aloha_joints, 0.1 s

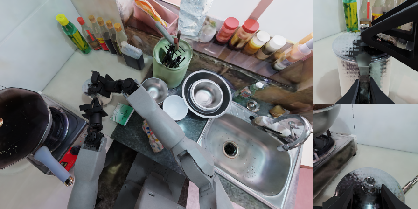R joints -47 15 68 58 -29 -11 42, 444 516 168, -24 95 -21, 97 25 -1, 37. L joints -33 5 22 -129 21 19 -24, 387 495 118, 79 58 -19, 59 -81 0, 14. Camera 321 110 741, 26 12 -96, 39 -92 -1
[-0.575, 0.090, 0.391, -2.254, 0.362, 0.339, -0.420, 0.16, -0.815, 0.264, 1.178, 1.016, -0.500, -0.197, 0.735, 0.41]

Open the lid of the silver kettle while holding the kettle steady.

[-0.575, 0.090, 0.391, -2.254, 0.362, 0.339, -0.420, 0.00, -0.834, 0.277, 1.205, 0.989, -0.533, -0.178, 0.708, 0.41]
